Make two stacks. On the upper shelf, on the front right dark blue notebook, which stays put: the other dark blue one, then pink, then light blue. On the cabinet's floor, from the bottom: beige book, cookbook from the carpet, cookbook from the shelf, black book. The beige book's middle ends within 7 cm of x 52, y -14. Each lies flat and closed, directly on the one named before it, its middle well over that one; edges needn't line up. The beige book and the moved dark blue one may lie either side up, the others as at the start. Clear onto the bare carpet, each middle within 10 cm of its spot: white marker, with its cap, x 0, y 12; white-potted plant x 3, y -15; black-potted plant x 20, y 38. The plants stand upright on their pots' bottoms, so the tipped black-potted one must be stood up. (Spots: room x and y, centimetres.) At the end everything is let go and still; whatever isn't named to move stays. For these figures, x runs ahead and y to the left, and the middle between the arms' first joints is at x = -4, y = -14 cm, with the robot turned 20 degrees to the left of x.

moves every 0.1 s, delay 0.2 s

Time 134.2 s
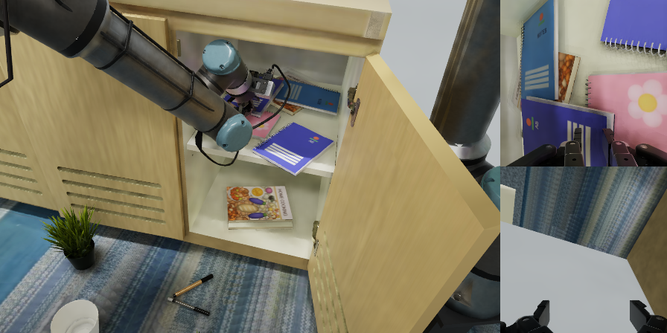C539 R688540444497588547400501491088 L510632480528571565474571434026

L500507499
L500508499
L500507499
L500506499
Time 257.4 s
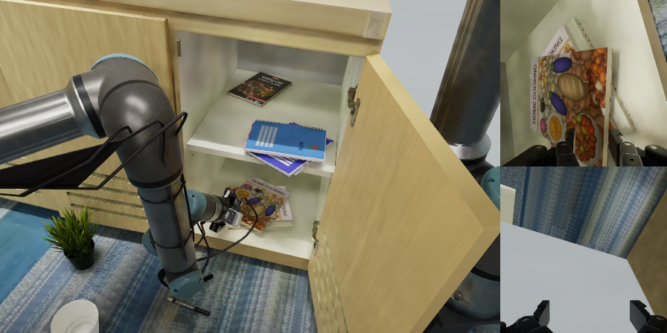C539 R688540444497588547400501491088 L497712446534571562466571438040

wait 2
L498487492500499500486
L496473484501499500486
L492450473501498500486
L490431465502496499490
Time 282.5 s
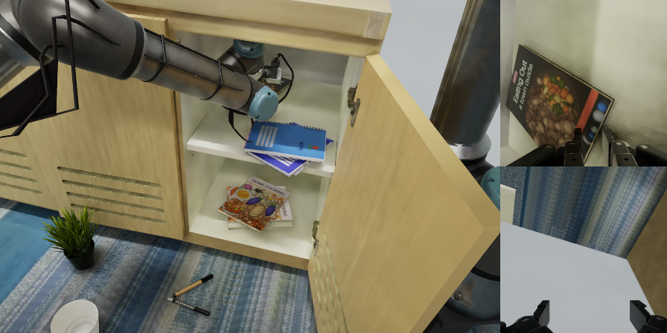C539 R688540444497588547400501491088 L508640507507579561491561422026

L502499502
hold
hold
hold
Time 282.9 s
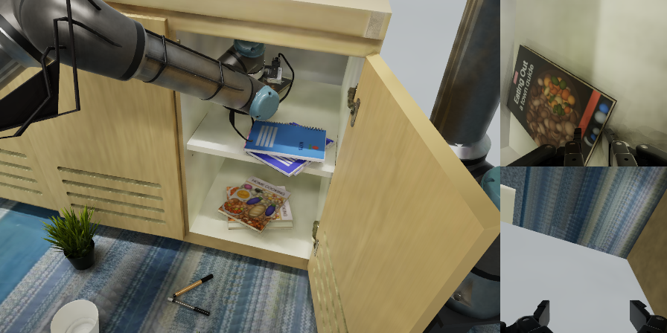C539 R688540444497588547400501491088 L508640507507579561491561422026

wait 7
L500500501
L501500501
hold
hold
hold
hold
L499499501
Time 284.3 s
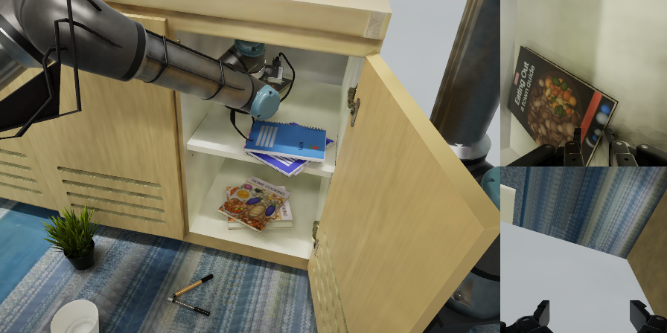C539 R688540444497588547400501491088 L509640508507579561491561421027

L499498501
L499497501
L500495501
L500494502
L500492502
L500491502
L500490502
L500490502
L500492502
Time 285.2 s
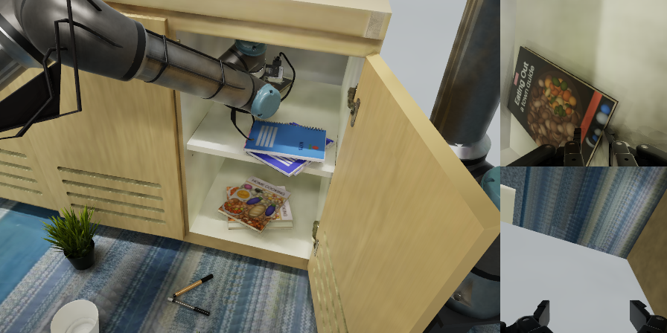C539 R688540444497588547400501491088 L509639508507579561491561421027

L500493502
L500494502
L500494502
L500494502
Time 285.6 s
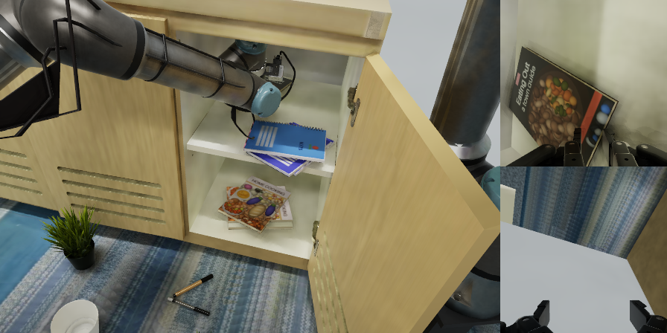C539 R688540444497588547400501491088 L509639508507579561491561421027

L500494502
L499494502
L499495502
L499496502
L499497501
L499498501
L499499501
L499500501
L499501501
L499501501
L499502501
L499502501
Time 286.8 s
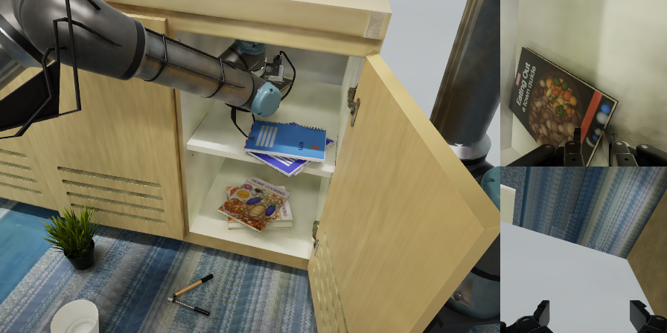C539 R688540444497588547400501491088 L509639508507579561491561421027

L498502500
L498502500
L498502500
L498502500
L498502499
hold
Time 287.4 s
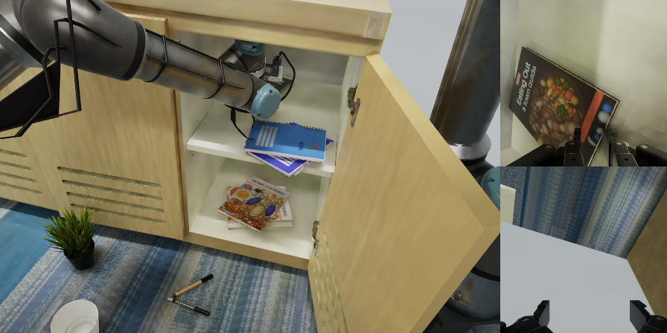C539 R688540444497588547400501491088 L509639508507579561491561422027

hold
hold
hold
L501498500
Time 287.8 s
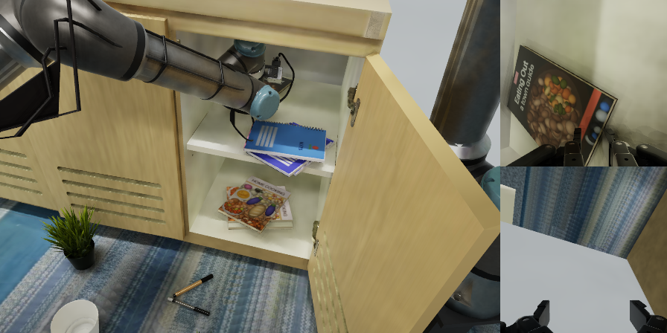C539 R688540444497588547400501491088 L509640508507579561491561422027

L501498500
L501498500
L501498500
L501498501
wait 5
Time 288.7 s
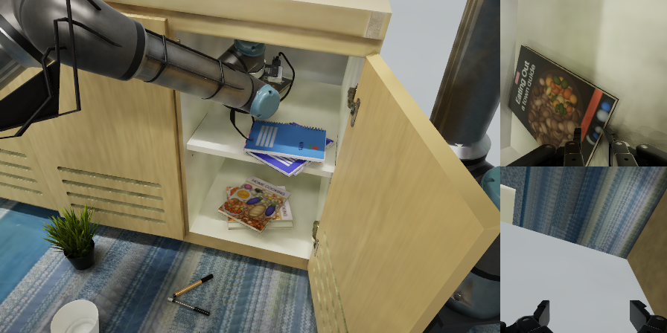C539 R688540444497588547400501491088 L509639508507579561491562422027

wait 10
L499502499
L499502499
L499502499
hold
hold
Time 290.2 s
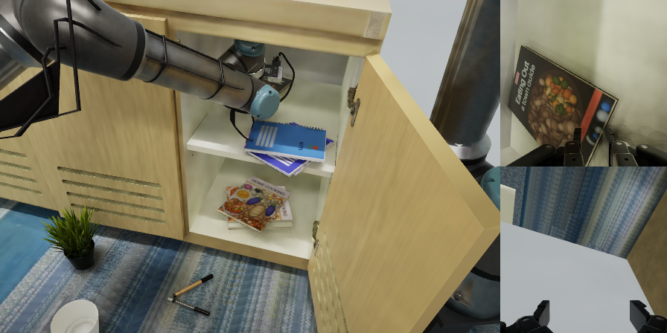C539 R688540444497588547400501491088 L509640508507579561491561422027

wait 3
L501498501
L501498501
L501498501
L501498501
L501498501
hold
hold
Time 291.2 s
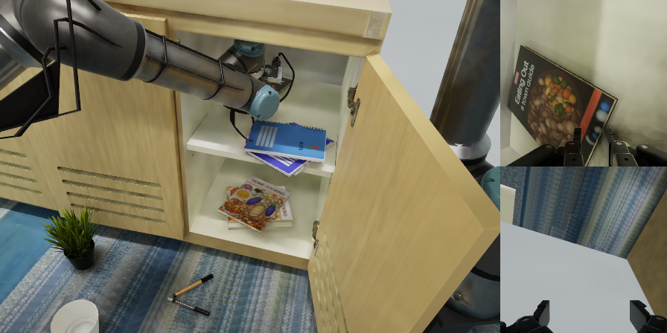C539 R688540444497588547400501491088 L509640508507579561491561422027

hold
hold
hold
L500501500
hold
hold
hold
hold
hold
L500500501
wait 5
L500499500
L500498500
L500497501
L500495501
L500494501
L500492501
L500491501
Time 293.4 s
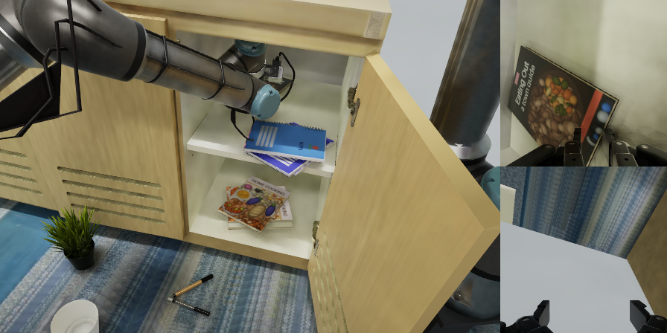C539 R688540444497588547400501491088 L509640508507579561491561422027

L500490501
L501491501
L501493501
L501495500
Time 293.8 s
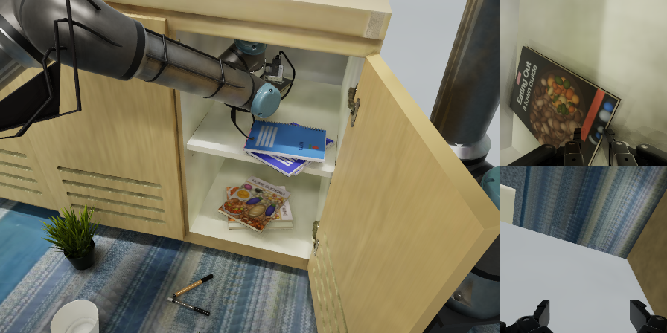C539 R688540444497588547400501491088 L509638508507579561491561421027

L500496500
L500496500
L500496500
L500496500
L500498500
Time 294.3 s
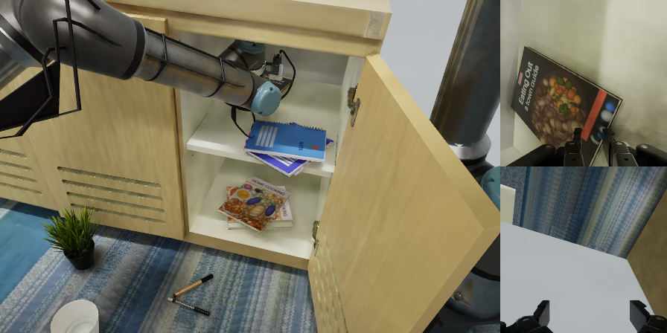C539 R688540444497588547400501491088 L509638508507579561491561422027

hold
hold
hold
hold
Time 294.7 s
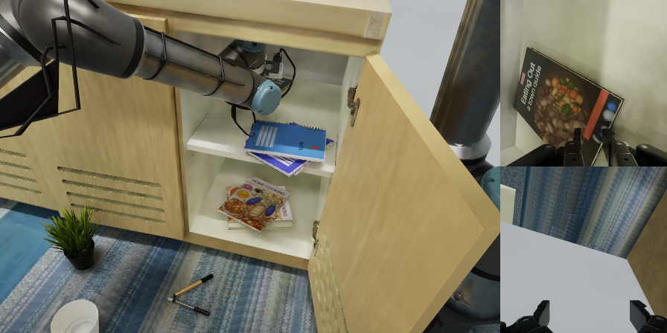C539 R688540444497588547400501491088 L509637508507579561491562422027

L498498505501498500500
L496496510502497500500
L496496511502497500500
L495496515502496500500
L494498518503495500500
L494498520503494500500
L495499517503495500500
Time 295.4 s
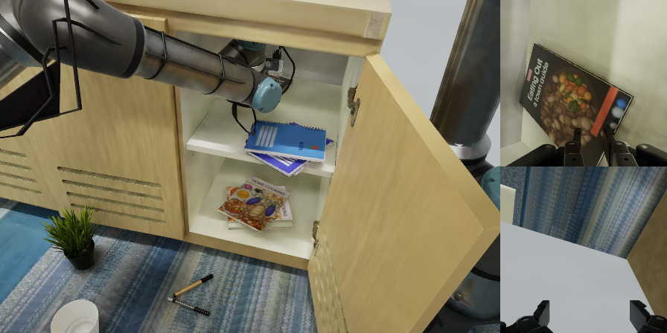C539 R688540444497588547400501491088 L508635511505578563494563423027

L494499518503495500500
L494500518504494500500
L493501519504494500500
L493501518504494500500
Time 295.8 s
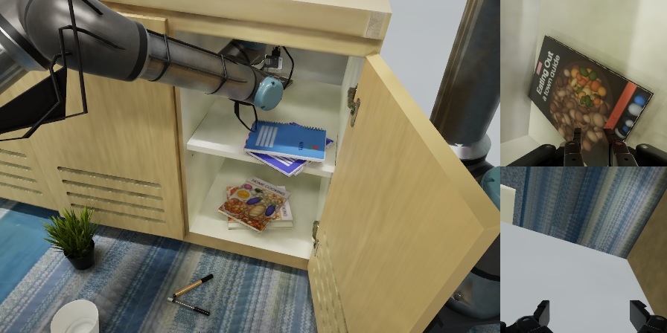C539 R688540444497588547400501491088 L507634516503576565497565424027

L494502517504495500500
L494502516503495500500
L495503515503496500500
L495503514503496500500
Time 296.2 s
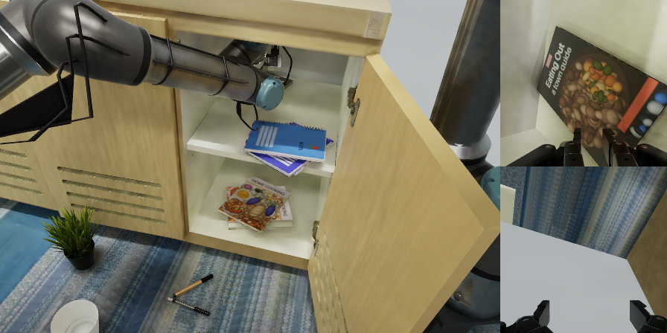C539 R688540444497588547400501491088 L505634520500573568501568427027

L496503512502496500500
L496504510502497500500
L497505509502497500500
L497506508
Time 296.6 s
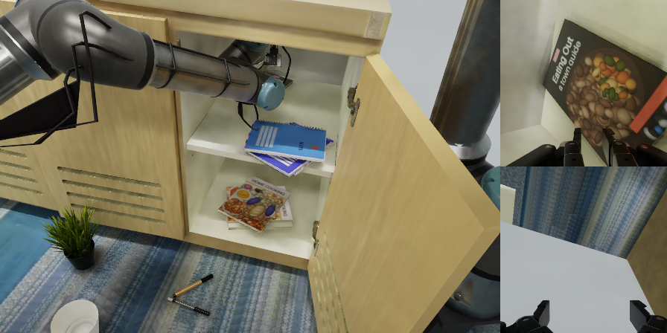C539 R688540444497588547400501491088 L504634523498572569503569428027

L497506508
L497506507
L498506506
L498506505
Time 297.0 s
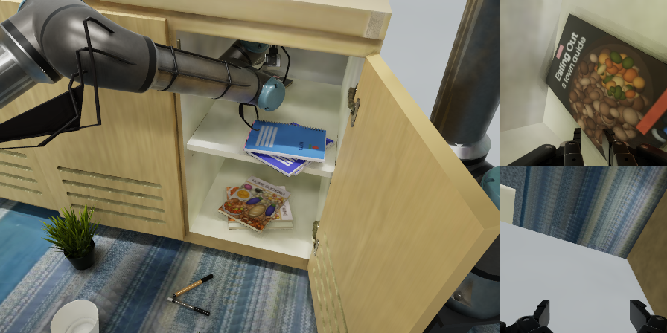C539 R688540444497588547400501491088 L503634525496571570504570429027

L499507504
L499507503
L499507502
L500507502
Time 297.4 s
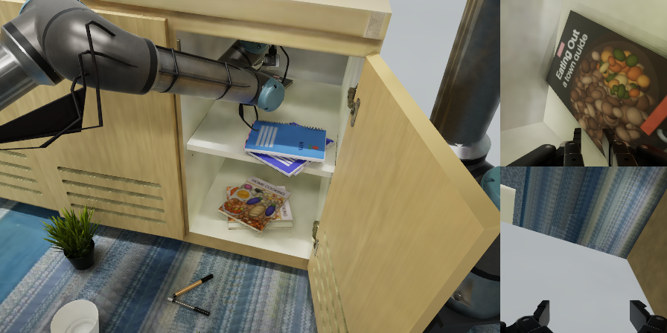C539 R688540444497588547400501491088 L503635526496571570504571429027

L500507502
L500507502
L500507501
L500506501
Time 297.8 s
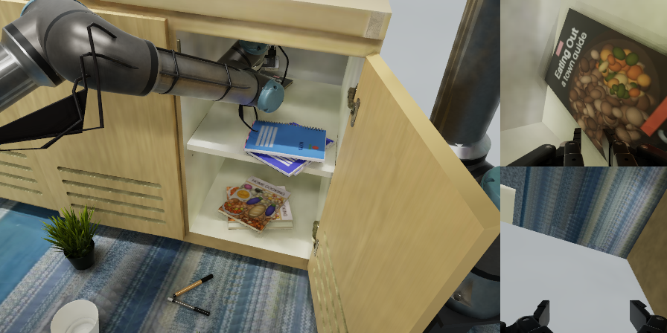C539 R688540444497588547400501491088 L503636526496571570504571429027

L500506501
L500506501
L500507501
L500507500
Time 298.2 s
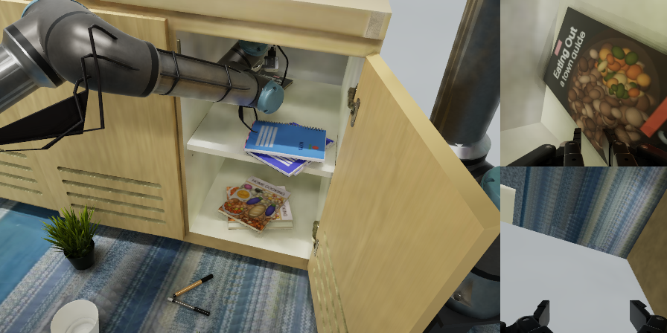C539 R688540444497588547400501491088 L503637527496571570504571429027

L500507500
L500506500
L500505500
L500505500
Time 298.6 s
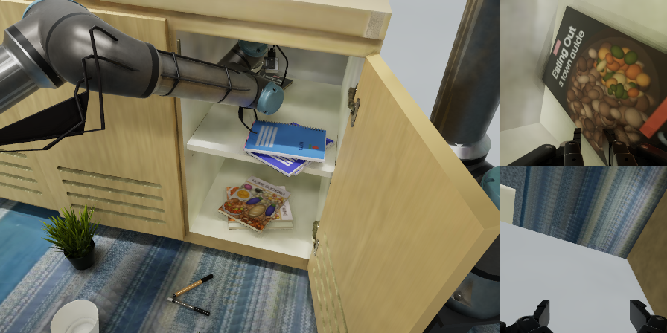C539 R688540444497588547400501491088 L503637527496571571504571429027

L500505500
L500505500
L500505500
L500505500
L500505499
L498504495500499501500
L497504491
L495504485500498501500
L493504481
L493504479499498500500
